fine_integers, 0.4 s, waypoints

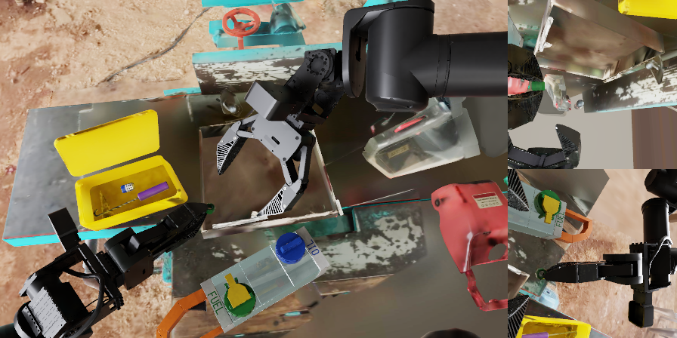R 408 -57 188, -16 72 -68, 98 20 -1, 94. L 430 -9 155, 22 -94 -26, 6 -25 97, 12. Camera 173 34 757, 42 -23 -88, -48 -88 0
40816,-5704,18778,-15259,-18698,-6613,9444,42987,-909,15502,18194,2124,1609,1165

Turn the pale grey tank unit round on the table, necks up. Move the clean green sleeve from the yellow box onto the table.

44209,-6676,17771,-13671,-17235,-7842,9460,43002,-905,15527,18203,2135,1611,0
